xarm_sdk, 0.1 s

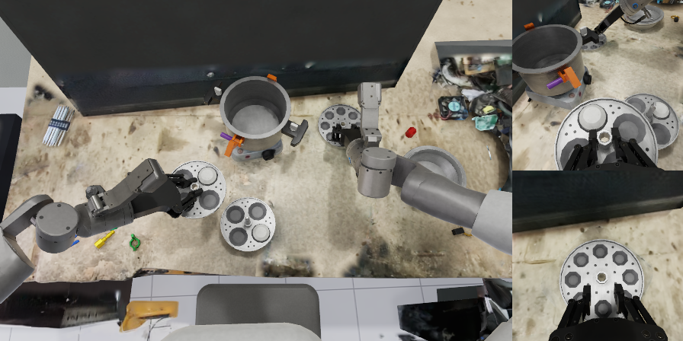R 548 -218 47, 71 -1 -71, -1 -100 0, 29. L 366 124 148, 42 -76 -50, -88 -48 -1, 18. Camera 146 0 849, 34 0 -94, 0 -100 0
right.set_servo_cartesian([547.6, -218.0, 47.4, 180.0, -44.9, -0.7])
right.set_gripper_position(342)
left.set_servo_cartesian([366.0, 124.2, 148.0, -179.4, -60.2, -61.6])
left.set_gripper_position(216)

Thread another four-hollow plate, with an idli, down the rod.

right.set_servo_cartesian([547.5, -218.2, 47.4, 180.0, -44.9, -0.8])
right.set_gripper_position(337)
left.set_servo_cartesian([355.7, 112.4, 149.2, -179.8, -60.5, -64.7])
left.set_gripper_position(0)
